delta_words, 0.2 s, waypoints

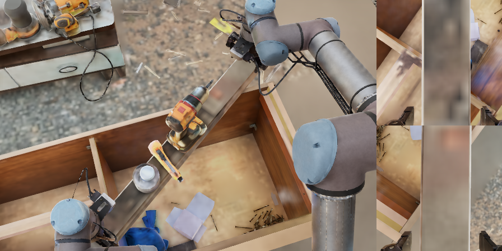R 189 1146 753, 0 100 4, -79 -3 62, 87. L -251 1167 199, 0 100 5, 78 3 -63, 87. Camera 1641, 0 91 42, 100 0 0

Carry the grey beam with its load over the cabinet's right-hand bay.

R right 1 down 15 away 3 L down 17 away 2 cw 1
